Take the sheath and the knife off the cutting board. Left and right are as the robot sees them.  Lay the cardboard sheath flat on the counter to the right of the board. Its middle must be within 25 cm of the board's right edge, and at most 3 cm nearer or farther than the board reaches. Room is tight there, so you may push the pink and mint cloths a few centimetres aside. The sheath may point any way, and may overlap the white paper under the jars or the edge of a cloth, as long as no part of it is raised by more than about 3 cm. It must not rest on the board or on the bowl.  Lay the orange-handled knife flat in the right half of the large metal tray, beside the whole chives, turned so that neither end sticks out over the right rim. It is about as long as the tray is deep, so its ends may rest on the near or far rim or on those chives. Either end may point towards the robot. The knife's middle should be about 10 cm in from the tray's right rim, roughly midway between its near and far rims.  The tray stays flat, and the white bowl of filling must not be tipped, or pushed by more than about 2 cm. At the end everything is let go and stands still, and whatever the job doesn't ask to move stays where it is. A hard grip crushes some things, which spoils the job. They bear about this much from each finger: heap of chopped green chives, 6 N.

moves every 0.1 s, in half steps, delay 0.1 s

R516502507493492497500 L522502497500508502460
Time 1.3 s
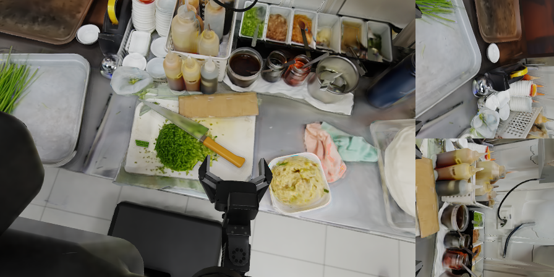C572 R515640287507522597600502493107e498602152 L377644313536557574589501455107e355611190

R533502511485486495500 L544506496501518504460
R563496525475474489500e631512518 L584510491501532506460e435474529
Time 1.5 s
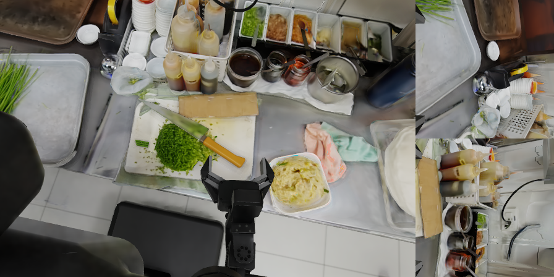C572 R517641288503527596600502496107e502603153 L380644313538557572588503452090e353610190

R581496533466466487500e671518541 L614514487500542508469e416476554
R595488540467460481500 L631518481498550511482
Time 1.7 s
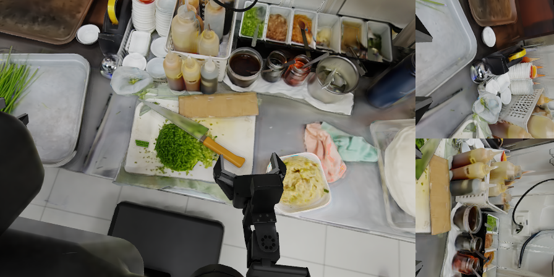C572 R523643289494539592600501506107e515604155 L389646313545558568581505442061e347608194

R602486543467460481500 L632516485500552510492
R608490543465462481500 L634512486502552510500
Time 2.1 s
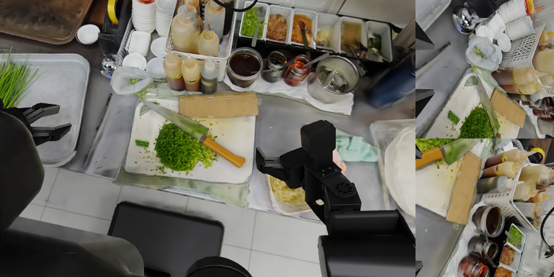C572 R542644296473564572593498536107e549602173 L415650309562563548555509417049e332611217

R579494533473472488500 L628510494505552511500
R555498525479480490500 L631504497506552509500
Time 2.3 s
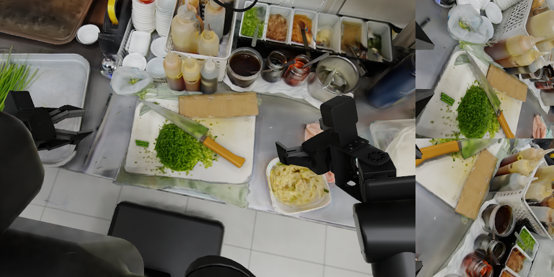C572 R550643299468573561588499548107e561596183 L428652307567565536538511408049e330614234

R539498518486486493500 L631504499508552508500
R516498509493494497500 L631504501508550508500
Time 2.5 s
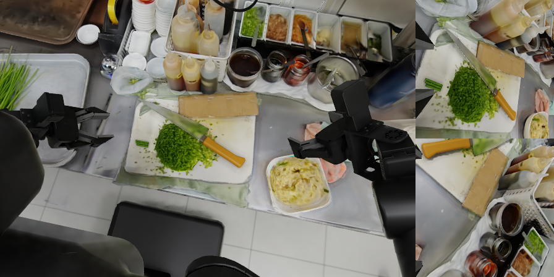C572 R555643301467578553585500553107e567590190 L441654305570567523520512403049e334619252

R505500503 L633502499506550509500
L633502499508550508500
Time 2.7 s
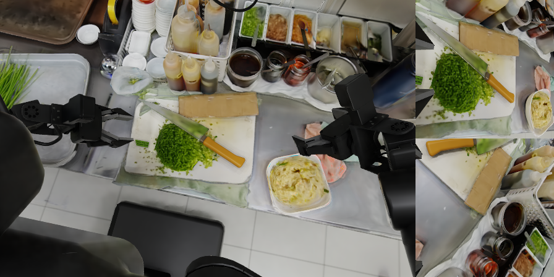C572 R557643302466579552584500554107e568589192 L454656304571570510502513401049e342622267

L631504499508550508500
L630506495506550509500
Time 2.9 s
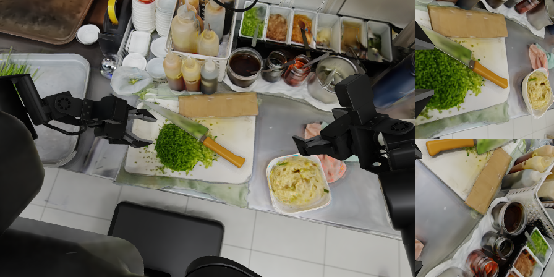C572 R557643302467579552584500554107e568589192 L468657303569572498483514402049e354623280

L629508498506548509500
L612506497506542507500
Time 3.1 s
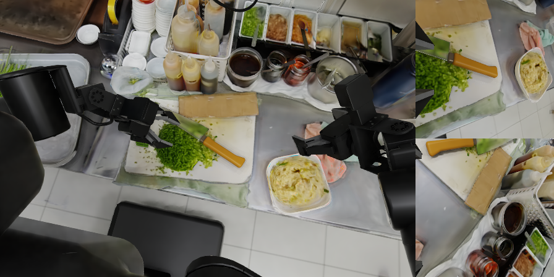C572 R557643302466579552584500554107e568589192 L481659302565574486465514407049e366622291

L596506499504534507500
L568506501503524505500
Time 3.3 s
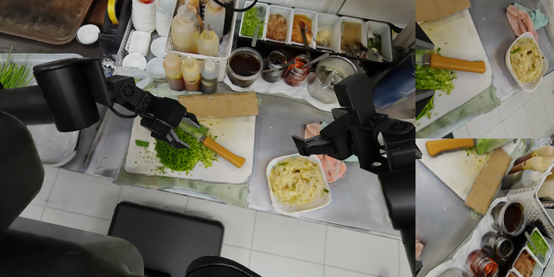C572 R557643302466579552584500554107e568589192 L492660301561576478452513413049e377620297

L546502502503516503500
L521502501502508502500
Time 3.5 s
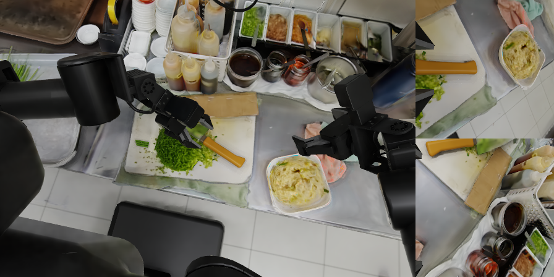C572 R557643302466579552584500554107e569589192 L498660301558577473445513418049e384618300

L509498502
hold
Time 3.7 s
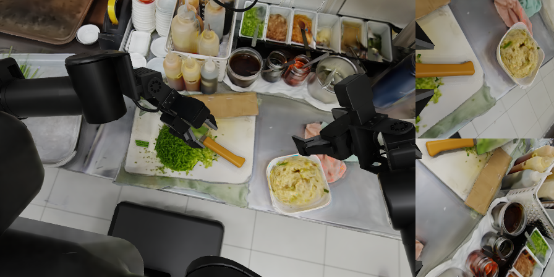C572 R557643302466579552584500554107e569589192 L500660301557578473443513419049e387617301

hold
L511518495
L522534489500498500500
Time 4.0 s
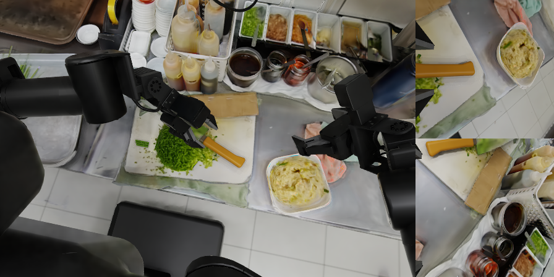C572 R557643302466579552584500554107e569589192 L500661301557578473443514419049e387617301

L532554478
L539564473498496500500
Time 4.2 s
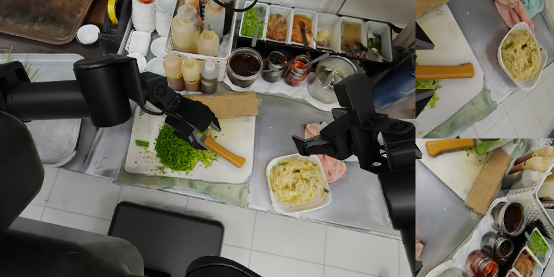C572 R557643302466579552584500554107e569589192 L503664300557578474444514419049e389619299

L533556474
L525542476
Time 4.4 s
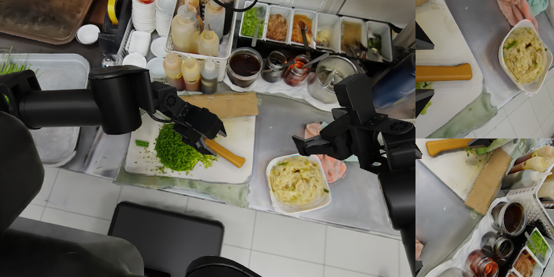C572 R557643302466579552584500554107e569589192 L507671298558578475445514418049e393621297

L522534487
L520532487
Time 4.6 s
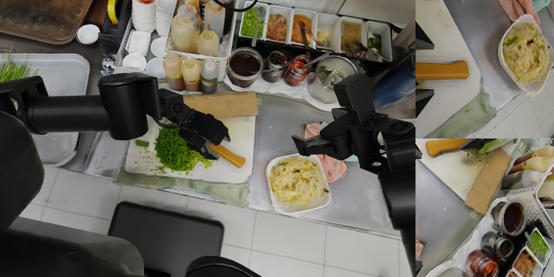C572 R557643302466579552584500554107e569589192 L509674296558578475445514418049e395623295

L518528488
L518526488
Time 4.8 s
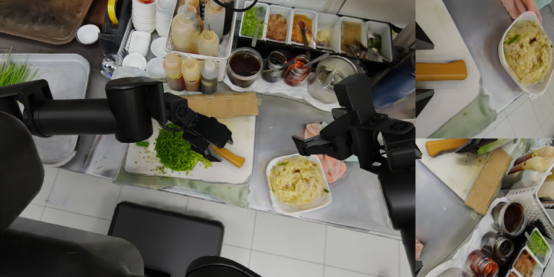C572 R557643302466579552584500554107e569589192 L511677296558578475445514418049e398624294

L510516492e511496502
L503506495e503494505
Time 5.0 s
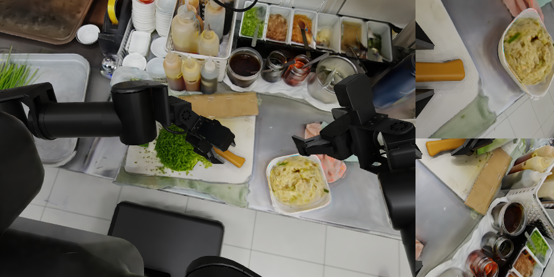C572 R557643302466579552584500554107e569589192 L513680294558578474445513417049e399624294

hold
hold
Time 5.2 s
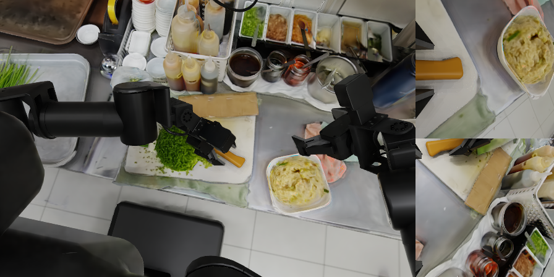C572 R557643302466579552584500554107e569589192 L513680294557578474445513417049e399623294

L498500500500500500460
L498500500500500500460
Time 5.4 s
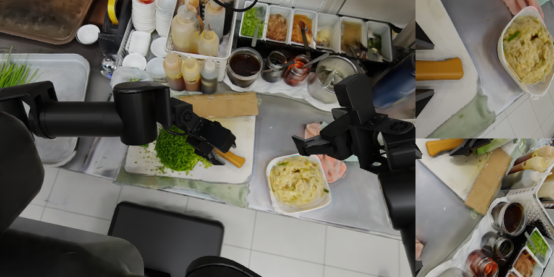C572 R557643302466579552584500554107e569589192 L513680294557578474445513417043e399623294

L500500500500500500464
L500500500500500500472
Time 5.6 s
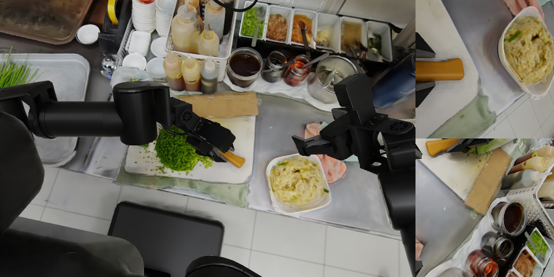C572 R557643302466579552584500554107e569589192 L513680294557578474445513417029e399623294

L500500500500500500472
L500500498500500500472
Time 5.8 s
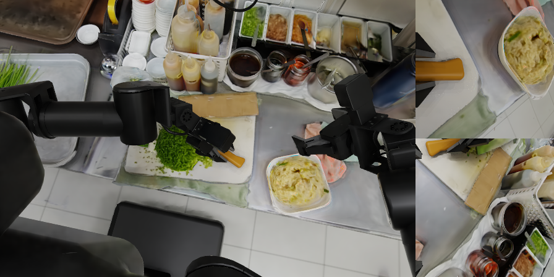C572 R557643302466579552584500554107e569589192 L513680294557578474445513417029e399623294

L503476497
L507454494
L517424494
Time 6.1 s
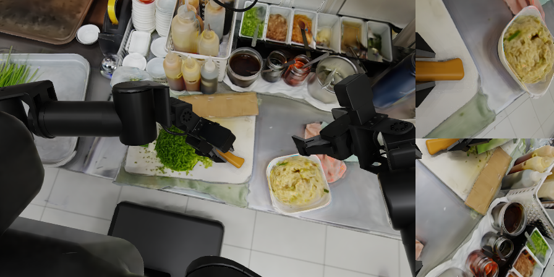C572 R557643302466579552584500554107e569589192 L513678294557578474445512417029e400623295

L519408492
L517422494
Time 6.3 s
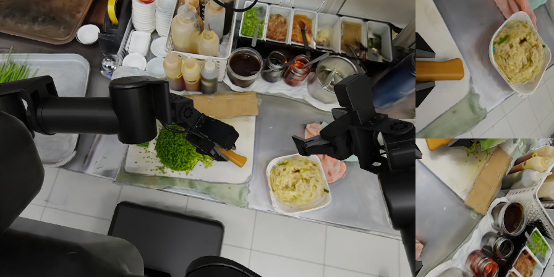C572 R557643302466579552584500554107e569589192 L514671293556578474445512417029e401621296

L514444497
L508474498
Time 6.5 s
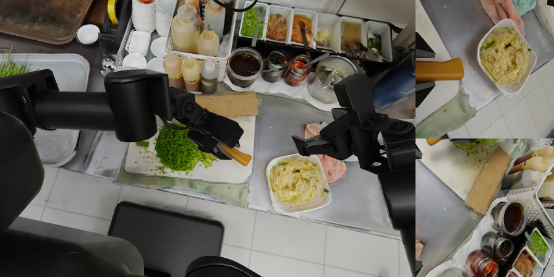C572 R557643302466579552584500554107e569589192 L515664293557578474445513417029e402619298

L506486499
L502496500
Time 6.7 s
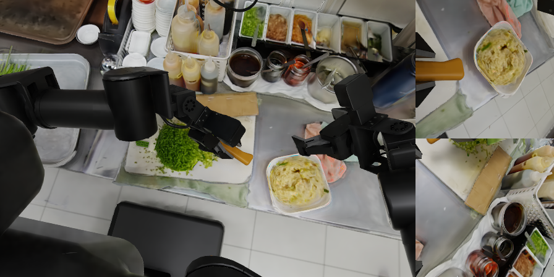C572 R557643302466579552584500554107e569589192 L516662292557578474445513417029e403619298

L502496500
L502496500
L502496500
L502496500
hold
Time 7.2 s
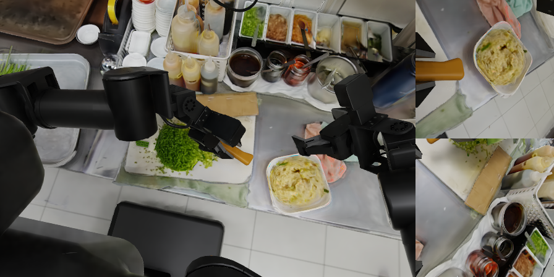C572 R557643302466579552584500554107e569589192 L516662292557578474445513417029e403619298

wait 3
R500500500500500500493 L479498509500492500490
R500500500500500500493 L459496517500484500490
